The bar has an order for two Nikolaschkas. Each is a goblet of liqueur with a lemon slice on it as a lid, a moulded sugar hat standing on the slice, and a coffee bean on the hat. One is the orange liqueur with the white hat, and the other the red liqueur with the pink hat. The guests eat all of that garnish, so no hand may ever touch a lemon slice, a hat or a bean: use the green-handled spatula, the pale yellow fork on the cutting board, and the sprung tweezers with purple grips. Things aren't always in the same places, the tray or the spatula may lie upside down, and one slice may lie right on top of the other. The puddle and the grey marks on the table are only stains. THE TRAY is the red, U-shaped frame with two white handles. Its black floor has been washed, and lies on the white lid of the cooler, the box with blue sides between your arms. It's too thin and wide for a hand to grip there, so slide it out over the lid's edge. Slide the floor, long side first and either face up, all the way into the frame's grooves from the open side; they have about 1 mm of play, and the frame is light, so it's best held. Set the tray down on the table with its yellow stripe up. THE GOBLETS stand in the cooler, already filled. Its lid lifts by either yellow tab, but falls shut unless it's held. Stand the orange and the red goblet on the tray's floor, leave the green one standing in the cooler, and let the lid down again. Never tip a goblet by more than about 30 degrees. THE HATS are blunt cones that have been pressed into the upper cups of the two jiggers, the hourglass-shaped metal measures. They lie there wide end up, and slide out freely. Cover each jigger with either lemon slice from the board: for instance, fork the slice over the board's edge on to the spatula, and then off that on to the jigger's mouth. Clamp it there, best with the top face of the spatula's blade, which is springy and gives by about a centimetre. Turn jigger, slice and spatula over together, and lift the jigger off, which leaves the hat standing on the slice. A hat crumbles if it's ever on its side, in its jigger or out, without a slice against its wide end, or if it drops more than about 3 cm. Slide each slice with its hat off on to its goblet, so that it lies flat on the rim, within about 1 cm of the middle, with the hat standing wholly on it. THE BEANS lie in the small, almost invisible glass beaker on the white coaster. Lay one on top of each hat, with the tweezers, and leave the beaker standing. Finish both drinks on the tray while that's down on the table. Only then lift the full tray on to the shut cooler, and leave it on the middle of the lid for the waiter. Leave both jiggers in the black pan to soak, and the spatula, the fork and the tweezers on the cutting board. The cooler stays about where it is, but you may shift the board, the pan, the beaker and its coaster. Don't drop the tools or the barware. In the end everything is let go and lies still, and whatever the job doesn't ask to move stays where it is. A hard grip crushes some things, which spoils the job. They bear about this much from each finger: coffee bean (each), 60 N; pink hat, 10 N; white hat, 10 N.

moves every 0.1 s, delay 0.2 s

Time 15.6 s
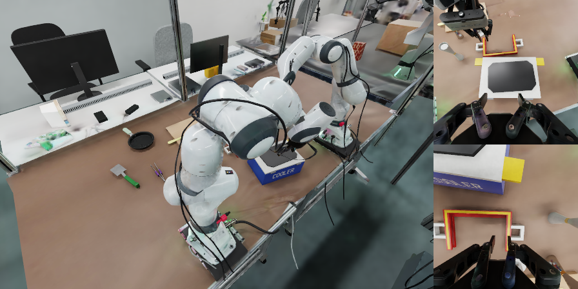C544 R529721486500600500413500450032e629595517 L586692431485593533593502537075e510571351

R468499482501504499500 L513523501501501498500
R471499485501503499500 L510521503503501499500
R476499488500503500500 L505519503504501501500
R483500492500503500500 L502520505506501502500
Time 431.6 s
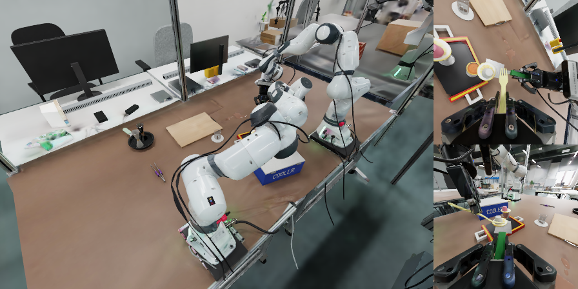C544 R578711555478538410403498523020e662594575 L594701536479583552507448585015e552624397

L501510501
L502510501
Re504502504 L502508501
Re504503505 L502509502
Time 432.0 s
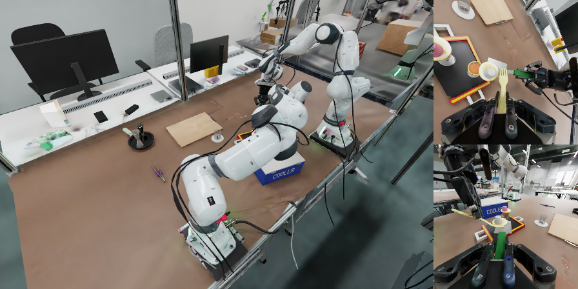C544 R578711555478537410403498523020e662594575 L594704536477583551508449586015e553626397

L502509502
L501508503
L501506502
L501506502
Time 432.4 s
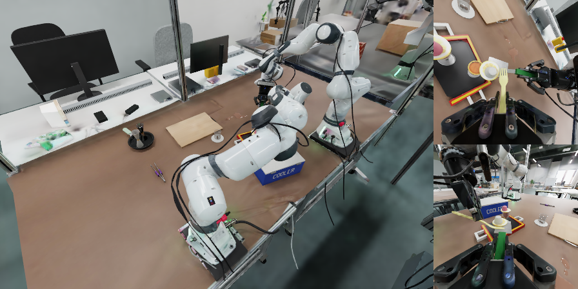C544 R578711555478539410403498523020e663594575 L594706536477583551509449586015e553627398

L501505502
L501505502
L501505502
L501505502
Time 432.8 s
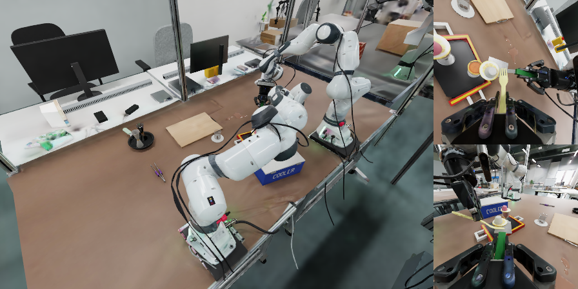C544 R578711555478538410403498523020e663595576 L594706536477583551508449586015e553627398

L501505502
L501504502
L501503501
hold
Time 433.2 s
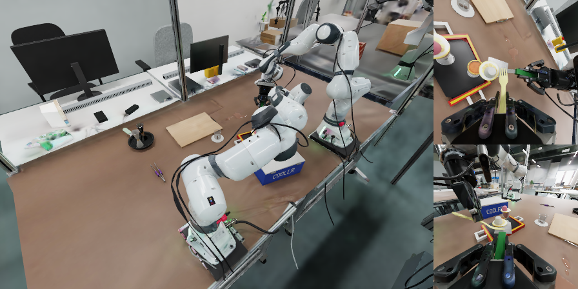C544 R578711555478538410403498523020e663595576 L594707536477583552509449585015e553628398

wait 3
L498500495
L497500489
L495500484
L493500478
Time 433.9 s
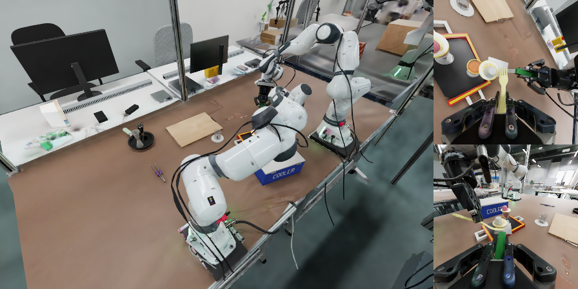C544 R578711555478538410403498523020e663595576 L595707536477582552509448585015e553629398

L492499478
L491498475
L490498473
L489498472497498500490
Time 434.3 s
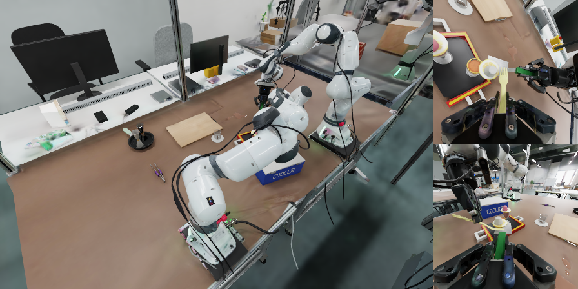C544 R578711554478538410403498523020e663595576 L595708535478581554510446584015e555628396

L489498475497498500490
L488498475497498500490
L487498475497499501490
L487498474497499501490
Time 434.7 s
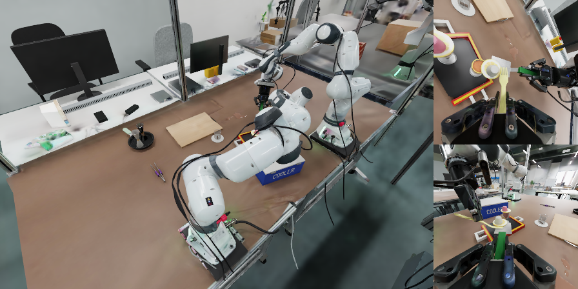C544 R578710555478538410403498523020e663595576 L595708532478581554510446584015e555626393

L487498474497499501490
L488498477497499501490
L489498480497499501490
L489497482
